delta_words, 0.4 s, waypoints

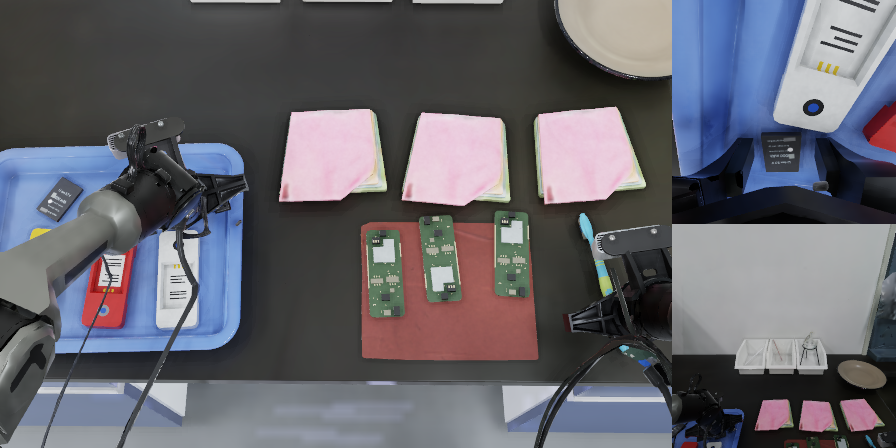R 320 837 229, -4 96 29, -99 0 -16, 11. L -197 832 362, -11 94 33, -95 0 -32, 52. Camera 854, -1 93 38, 100 1 0

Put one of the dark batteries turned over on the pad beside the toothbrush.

R near 1 tipnear 1 open 45 L right 1 down 1 near 1 tipaway 0 close 52
